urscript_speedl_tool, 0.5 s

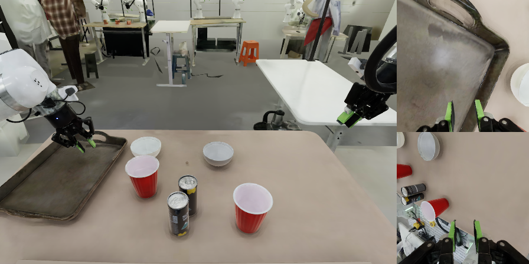R 414 317 543, -53 84 -9, 83 54 13, 30. L -383 480 631, 32 94 9, 88 -33 35, 31. Camera 569, 0 55 83, 100 -1 0

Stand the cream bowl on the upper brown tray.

speedl(in_tool([0.000, 0.000, 0.000, 0.00, 0.00, 0.00]), a=5) # right
rq_move(164) # right
speedl(in_tool([-0.042, 0.129, 0.045, 0.09, 0.13, -0.31]), a=5) # left
rq_move(163) # left
